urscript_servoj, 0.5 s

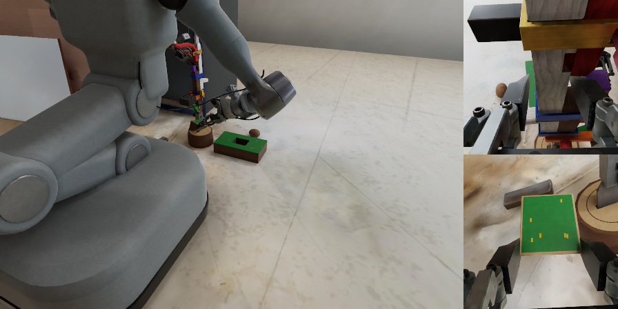R joints -63 45 -4 91 20 -14 -54, 299 -72 167, 2 80 -59, 92 -25 -30, 53. L joints -4 -39 55 -90 -48 3 55, 436 7 395, -11 -85 -51, -99 12 0, 38. Camera -670 -640 755, 76 33 -56, 40 -92 0
servoj([-1.0917, 0.7932, -0.0689, 1.5957, 0.3568, -0.2507, -0.9369]) # right
rq_move(122) # right
servoj([-0.0655, -0.6747, 0.9556, -1.5655, -0.8418, 0.0609, 0.9647]) # left
rq_move(159) # left

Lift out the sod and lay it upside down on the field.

servoj([-1.1425, 0.7890, -0.0731, 1.6750, 0.3392, -0.2531, -0.8872]) # right
rq_move(224) # right
servoj([-0.0656, -0.6007, 0.9455, -1.6245, -0.8651, 0.0968, 0.9337]) # left
